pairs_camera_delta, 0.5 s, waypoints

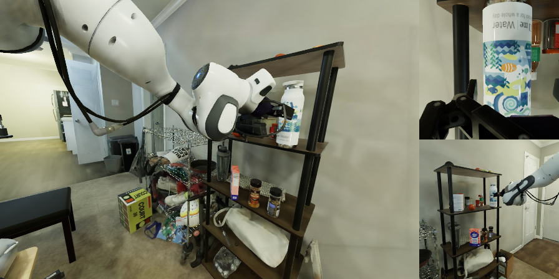R 254 -82 509, 81 19 56, -53 -18 83, 88. Camera 124, 5 -98 -20

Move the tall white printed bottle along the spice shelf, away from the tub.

position x=-5 y=+9 z=-1 rotation rx=-0.4 ry=-0.3 rz=+1.0
